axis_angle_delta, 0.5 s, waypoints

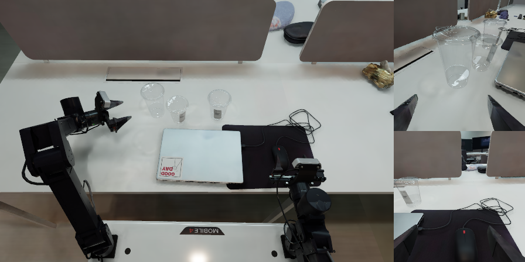R 245 -300 149, 100 -1 -7, -1 -100 -3, 88. L 479 299 104, 51 -83 -23, -85 -52 2, 88. Camera -98 13 843, 54 0 -84, 0 -100 0

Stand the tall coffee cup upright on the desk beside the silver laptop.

left position: 4.9 -8.3 -2.0; rotation: 0.00 0.13 -0.99 4.6
